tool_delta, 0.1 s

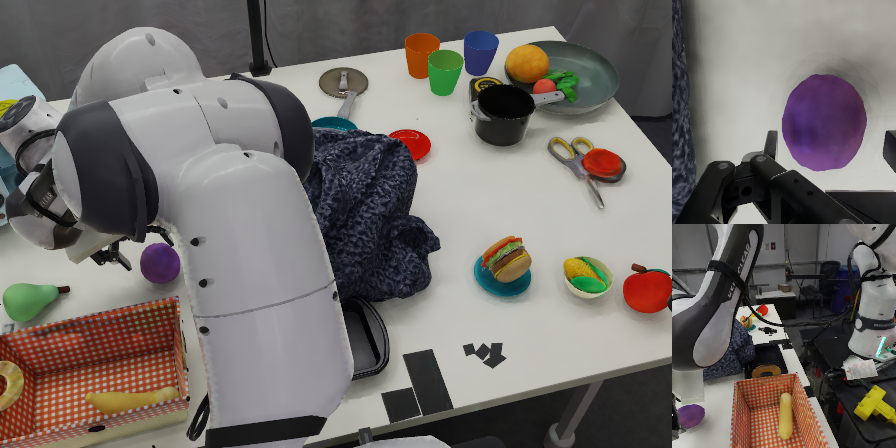R -315 911 742, 32 95 7, -87 32 -38, 78. Camera 965, 0 75 66, 100 0 0

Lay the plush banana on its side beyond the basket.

R523497463501501500494
